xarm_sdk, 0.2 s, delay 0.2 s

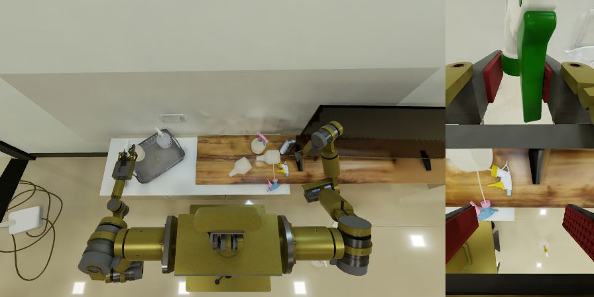R 412 -418 258, 0 1 -100, 1 -100 -1, 83. L 519 556 203, 98 0 -21, 0 -100 1, 30. Camera -9 2 1410, 39 2 -92, 0 -100 -2
right.set_servo_cartesian([412.1, -418.2, 258.2, -179.2, 0.1, 0.6])
right.set_gripper_position(850)
left.set_servo_cartesian([518.8, 556.5, 203.5, 178.0, -78.0, 1.9])
left.set_gripper_position(306)

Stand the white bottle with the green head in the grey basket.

right.set_servo_cartesian([411.8, -418.2, 257.9, -179.2, 0.1, 0.6])
left.set_servo_cartesian([519.0, 556.7, 194.7, 179.5, -77.9, 0.4])
left.set_gripper_position(0)
